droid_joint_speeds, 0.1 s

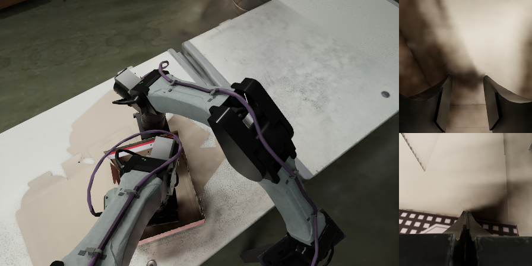R joints 19 132 103 -53 -5 34, 412 -54 18, 11 14 -98, -25 -96 -16, 0. L joints -42 113 74 -55 -10 -111, 253 -3 20, 7 18 -98, 93 -37 -1, 43. Camera 99 -1 685, 39 -25 -89, -54 -84 0

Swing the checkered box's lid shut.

[0.00, 0.02, 0.02, -0.01, 0.00, 0.00, 1.00, 0.01, 0.00, 0.00, -0.01, 0.00, -0.04, 0.50]
